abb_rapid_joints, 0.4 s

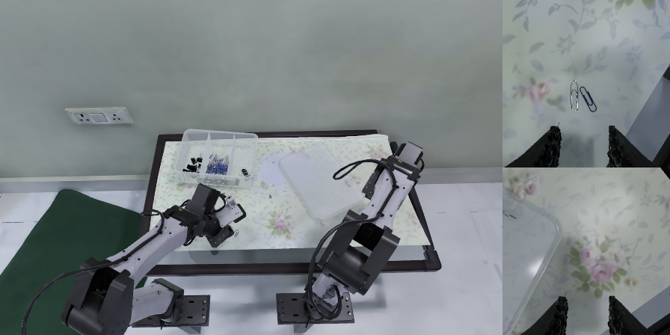R joints -37 87 70 -54 0 -1, 269 -407 136, 25 -20 -95, -61 -79 1, 30. L joints -26 69 35 -32 14 28, 213 44 64, 24 -41 -88, -85 -52 1, 33. Camera -153 -37 938, 56 0 -83, -2 -100 -2
T_ROB_R: MoveAbsJ [-37.4,87.4,70.5,-53.8,0.1,-0.5], vmax, fine, tool0;
T_ROB_R: g_MoveTo 29.6;
T_ROB_L: MoveAbsJ [-26.5,68.8,35.4,-31.7,14.4,27.8], vmax, fine, tool0;
T_ROB_L: g_MoveTo 33.2;

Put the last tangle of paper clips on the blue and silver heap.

T_ROB_R: g_MoveTo 30.3;
T_ROB_L: MoveAbsJ [-27.4,70.2,32.4,-24.6,15.8,27.8], vmax, fine, tool0;
T_ROB_L: g_MoveTo 34.5;
